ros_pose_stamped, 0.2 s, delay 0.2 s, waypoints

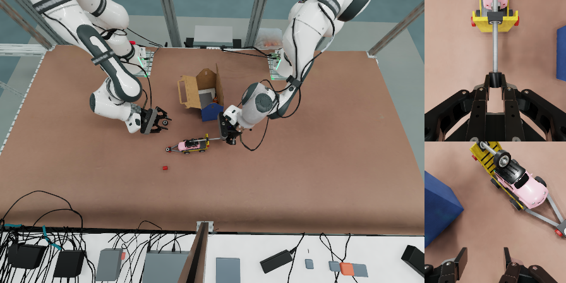R 465 -217 107, -11 62 -78, 80 -41 -44, 52. L 537 96 102, 3 -32 -95, -99 -13 1, 20. Camera 839 28 932, -32 0 -95, -2 100 1
right_pose: {position: {x: 0.4646, y: -0.2174, z: 0.1072}, orientation: {x: -0.833, y: -0.442, z: -0.101, w: 0.317}}
right_gripper: {position: 0.0521}
left_pose: {position: {x: 0.5373, y: 0.0958, z: 0.1020}, orientation: {x: 0.742, y: -0.650, z: 0.119, w: 0.113}}
left_gripper: {position: 0.0200}

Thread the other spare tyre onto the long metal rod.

right_pose: {position: {x: 0.4335, y: -0.2498, z: 0.1025}, orientation: {x: -0.733, y: -0.615, z: -0.134, w: 0.258}}
right_gripper: {position: 0.0571}
left_pose: {position: {x: 0.5373, y: 0.0958, z: 0.1019}, orientation: {x: 0.741, y: -0.651, z: 0.118, w: 0.113}}
left_gripper: {position: 0.0000}
